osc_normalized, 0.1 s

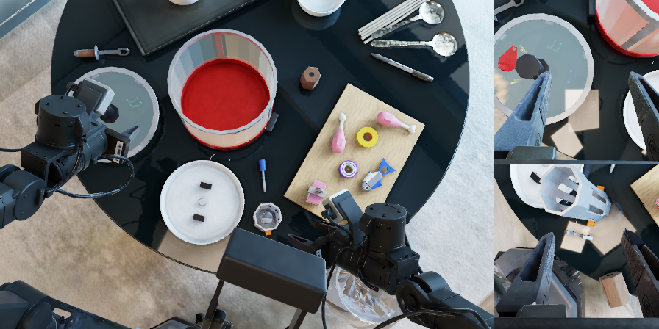R 287 -77 144, 13 67 -73, 66 -61 -43, 55. L 352 298 202, 64 -6 -76, -9 -100 0, 64. Camera 239 19 960, 15 6 -99, 34 -94 0

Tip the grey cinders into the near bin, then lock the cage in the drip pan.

[0.000, 0.024, 0.000, -0.010, -0.081, 0.078, -0.21, 0.000, 0.000, 0.000, 0.000, 0.000, 0.000, -0.29]
